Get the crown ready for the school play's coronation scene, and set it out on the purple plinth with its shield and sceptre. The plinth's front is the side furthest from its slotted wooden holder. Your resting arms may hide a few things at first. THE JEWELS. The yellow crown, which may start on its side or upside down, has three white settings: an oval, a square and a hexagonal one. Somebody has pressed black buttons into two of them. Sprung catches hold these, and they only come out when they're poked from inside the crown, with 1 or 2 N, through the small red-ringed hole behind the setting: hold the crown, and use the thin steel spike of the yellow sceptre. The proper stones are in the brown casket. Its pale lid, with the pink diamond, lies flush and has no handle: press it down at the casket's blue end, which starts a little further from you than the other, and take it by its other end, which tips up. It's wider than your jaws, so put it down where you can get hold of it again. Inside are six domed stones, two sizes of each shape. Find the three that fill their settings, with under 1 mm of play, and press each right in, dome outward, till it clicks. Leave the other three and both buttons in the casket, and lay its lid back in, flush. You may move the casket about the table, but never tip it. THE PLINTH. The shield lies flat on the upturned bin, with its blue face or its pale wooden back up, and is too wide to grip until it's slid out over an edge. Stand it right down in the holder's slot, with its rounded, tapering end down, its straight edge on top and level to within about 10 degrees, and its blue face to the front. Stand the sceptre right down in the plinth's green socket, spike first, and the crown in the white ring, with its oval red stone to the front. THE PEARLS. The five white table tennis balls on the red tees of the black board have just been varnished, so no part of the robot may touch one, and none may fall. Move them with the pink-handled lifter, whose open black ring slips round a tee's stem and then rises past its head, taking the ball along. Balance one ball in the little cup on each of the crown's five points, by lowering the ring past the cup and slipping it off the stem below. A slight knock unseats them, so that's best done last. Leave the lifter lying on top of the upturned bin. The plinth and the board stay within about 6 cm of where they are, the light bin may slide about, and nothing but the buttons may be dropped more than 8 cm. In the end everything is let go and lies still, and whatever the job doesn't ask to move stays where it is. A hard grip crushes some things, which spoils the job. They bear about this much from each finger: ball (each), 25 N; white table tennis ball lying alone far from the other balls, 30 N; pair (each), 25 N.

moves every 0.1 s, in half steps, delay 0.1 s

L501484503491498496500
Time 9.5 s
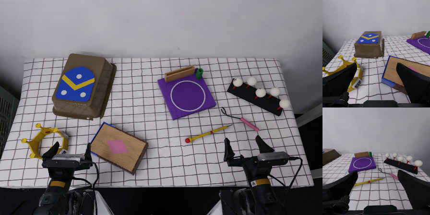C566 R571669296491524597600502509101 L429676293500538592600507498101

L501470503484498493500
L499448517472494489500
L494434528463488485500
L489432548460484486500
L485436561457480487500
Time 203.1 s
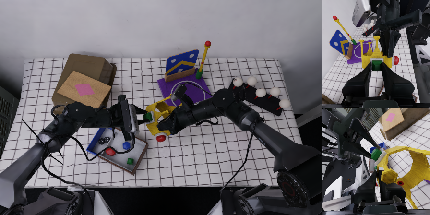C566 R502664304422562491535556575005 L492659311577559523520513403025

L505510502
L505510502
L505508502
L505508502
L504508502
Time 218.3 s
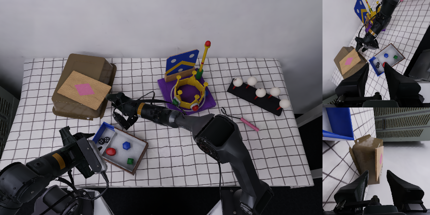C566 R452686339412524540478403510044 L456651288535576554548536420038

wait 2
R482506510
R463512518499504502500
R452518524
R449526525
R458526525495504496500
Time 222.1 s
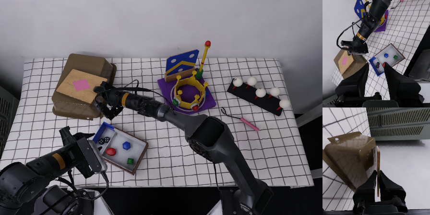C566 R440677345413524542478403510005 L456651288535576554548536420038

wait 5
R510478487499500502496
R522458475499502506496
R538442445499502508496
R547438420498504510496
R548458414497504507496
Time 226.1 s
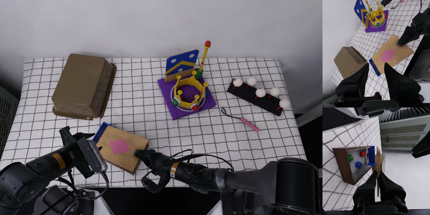C566 R482677284415534540469406515005 L456651288535576554548536420038

R512538497499502493496
R512532499499502493496
R511528500499502493496
R513526501497502492496
R513526501497502492496
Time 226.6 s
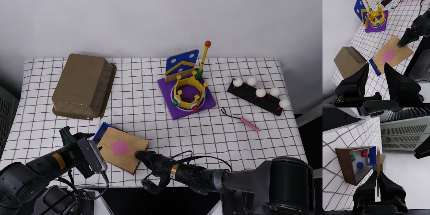C566 R482679283415535540469406514005 L456651288535576554548536420038

R513526501497502492496
R511524500498500495496
R506516501
R502506501
hold
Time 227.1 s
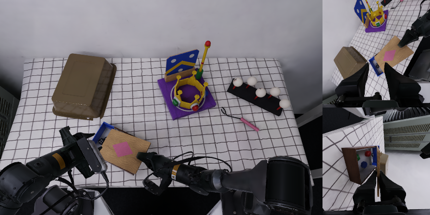C566 R484682283416538540466407516005 L456651288535576554548536420038

hold
hold
hold
hold
hold
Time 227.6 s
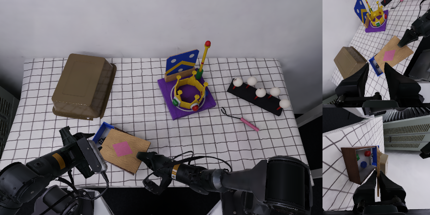C566 R484682283416537540466407516005 L456651288535576554548536420038

R497506507500502500496
R493514515
R487516518499504502496
R484518517
R476512513500502504496
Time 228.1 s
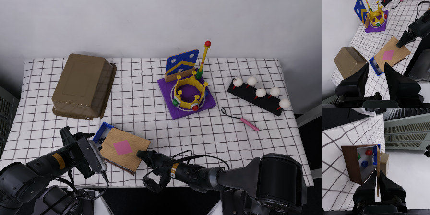C566 R482685286417537541467407516005 L456651288535576554548536420038

R476512515
R476512515
R478510514501502503496
R482508511
R484508510
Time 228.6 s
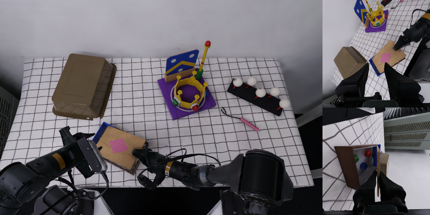C566 R478688288416535541468406515005 L456651288535576554548536420038

R484508510
R482506510
R487506509
R492504507
R496502505
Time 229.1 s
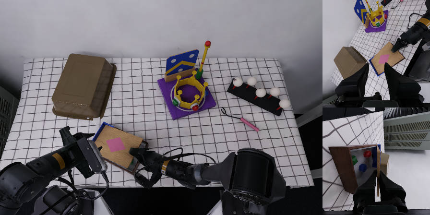C566 R476689289416535542469406515005 L456651288535576554548536420038

R497502503
R498500504
hold
hold
hold
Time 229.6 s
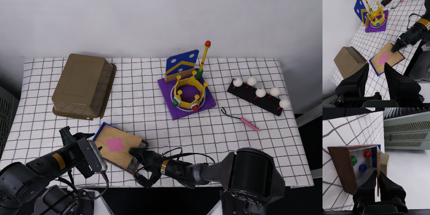C566 R476689289416535542469406515005 L456651288535576554548536420038

hold
hold
hold
R500500500499500502514
R500502500500500500510
R500500500500500500506
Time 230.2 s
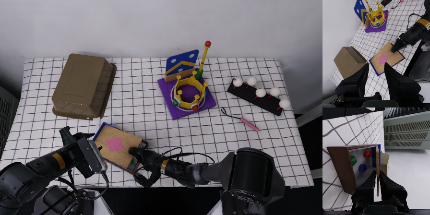C566 R476689289416535542469406516015 L456651288535576554548536420038

hold
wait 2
R499512497
R498524499
R508522493
R518514484501498503500
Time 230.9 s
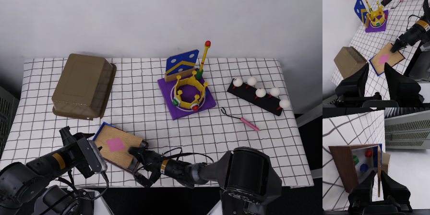C566 R476691289416535542469406516015 L456651288535576554548536420038

R536500474
R551492470
R560480490497502503505
R564470514492508507505
R560470542488514512500
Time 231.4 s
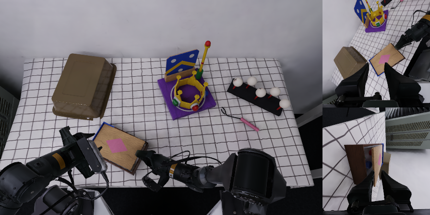C566 R485689288417535543470406518019 L456651288535576554548536420038

R552476559487516514500
R547480565487514514500
R533484543491508511500
R537488539489508510500
R544490544489510510500
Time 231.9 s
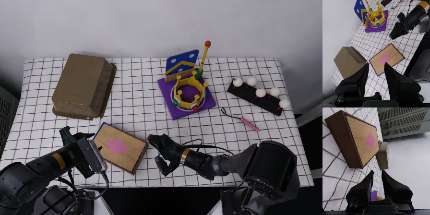C566 R495686302420532550481406530019 L456651288535576554548536420038

R554490555486514511500
R542492539490510508500
R543494535490510508505
R553498539488512508505
R562498548485514509500
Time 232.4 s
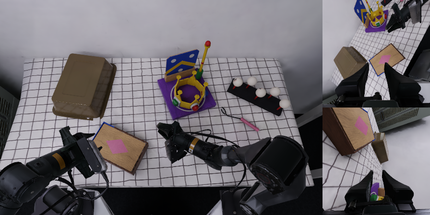C566 R504684312423531556490408538023 L456651288535576554548536420038

R547500532488510508500
R549502529488510508500
R556504532486512507500
R568504539485514509500
R549502527488510508500
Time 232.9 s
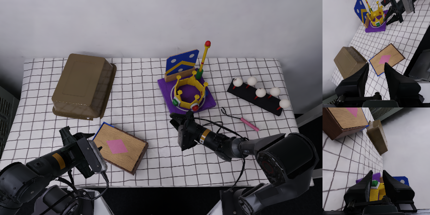C566 R516685322428533562500412547024 L456651288535576554548536420038

R551504523489510506500
R558504526488512508500
R571506532485514509500
R552504521489510506500
R554508518489510506500
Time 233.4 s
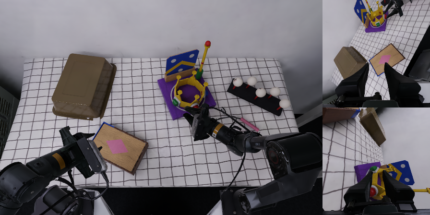C566 R530685329434535567511417554024 L456651288535576554548536420038

R563512515486512507500
R571514517484512506500
R573518513481514507506
R575520508481514509506
R576522506479516508500
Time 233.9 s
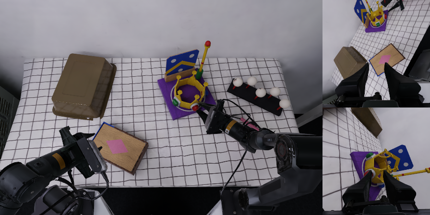C566 R544687333439537570521422559029 L456651288535576554548536420038

R579524500479516508500
R580526497479516508500
R582528493478516510500
R559522491483512508500
R557522486483512508500
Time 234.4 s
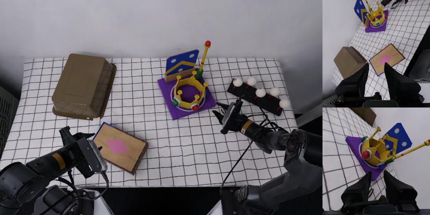C566 R561690333446543573534432565029 L456651288535576554548536420038

R565524483481514507500
R576528482480516511500
R556524483483512508500
R554526478482512510500
R561526473482514510500
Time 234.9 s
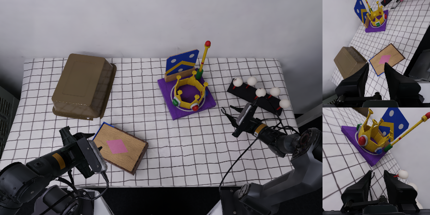C566 R576694331453548574547442567029 L456651288535576554548536420038

R574530468479518512500
R551524475482512510500
R548524471482512510500
R548526467484512510500
R551526464484512510500
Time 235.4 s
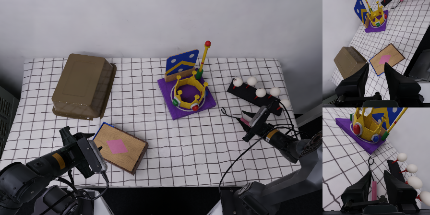C566 R588697326457552574557452566029 L456651288535576554548536420038

R541524468485510509500
R527518475488506508500
R521518479490506507500
R516516479490506507500
R515514481493504506500
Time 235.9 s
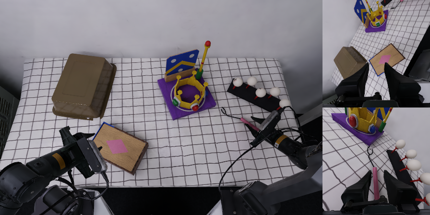C566 R595700322460555574564459565029 L456651288535576554548536420038

R512514483493504506500
R509514484494502504500
R508512486494502504500
R509512484494502504500
R507510485494502504500
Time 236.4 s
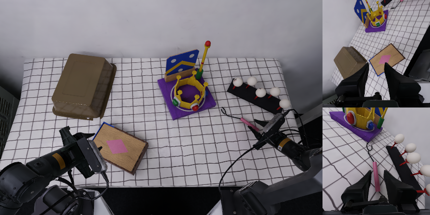C566 R599701319461556573567463564029 L456651288535576554548536420038

R502510490
R499508493
R496508494
R496508494
R496508494
R497506497
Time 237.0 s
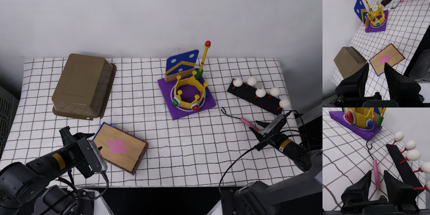C566 R599702319461556573568464564029 L456651288535576554548536420038

R497504497
hold
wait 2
R487510514
R475520526500496500500
R471526535
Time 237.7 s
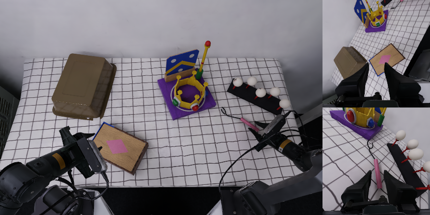C566 R597705320459557571567466566029 L456651288535576554548536420038

R476524539
R484520536
R490516533
R498510523
R502502516
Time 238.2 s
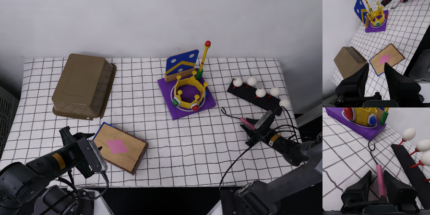C566 R593709325458557571567467567029 L456651288535576554548536420038

R504498511
R503498508
R503498508503500497471
R503498508503500497471
R504498506503500499486
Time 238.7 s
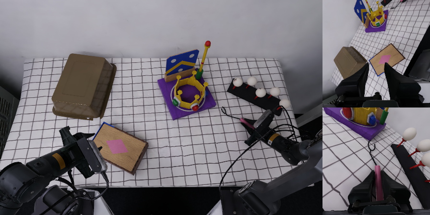C566 R593709326459557571567465566014 L456651288535576554548536420038

R501498503502500501487
R499498502502500501487
R499498502502500501487
R499482502
R500466500
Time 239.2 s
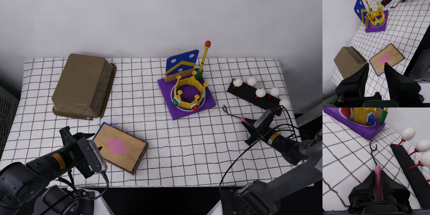C566 R594709326460557571566465566014 L456651288535576554548536420038

R500450500
R501440498500500500490
R499442497
R500448496
R500468496
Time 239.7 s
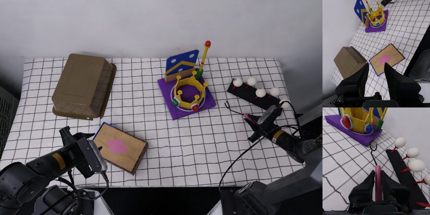C566 R593698327459556572567464566014 L456651288535576554548536420038

R502484496
R503492497
R503492497
R503494497
R503494497
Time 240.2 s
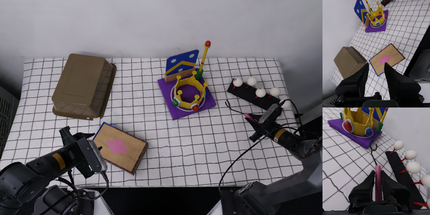C566 R593697326459557572566465566014 L456651288535576554548536420038

R503496499
hold
hold
hold
hold
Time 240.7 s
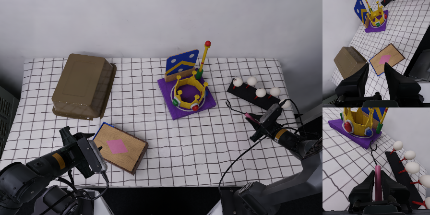C566 R594696326460557572566464566014 L456651288535576554548536420038

R493496501497502492490
R483494503494502484490
R475490502487506475490
R470490498485510469490
R484490493484520467490
R495492491484526467490
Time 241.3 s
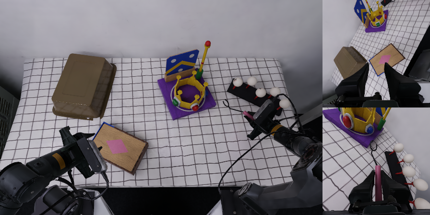C566 R590693327477569569560454566014 L456651288535576554548536420038

R512492488487534470490
R522492486489538471490
R532492482492542474490
R540490479491544476490
R545488474494544480490
